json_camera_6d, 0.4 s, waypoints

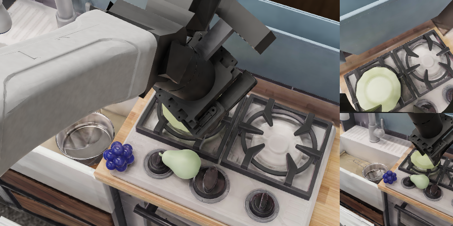R 38 5 628, 44 17 88, 59 68 -43, 53. Camera 606, 0 -54 -84
{"arm": {"position": [0.038, 0.005, 0.628], "rotation": [0.671, -0.714, -0.197, 0.595, 0.678, -0.432], "gripper": 0.053}}

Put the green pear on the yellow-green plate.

{"arm": {"position": [0.006, 0.032, 0.598], "rotation": [0.843, -0.401, -0.358, 0.161, 0.823, -0.544], "gripper": 0.054}}
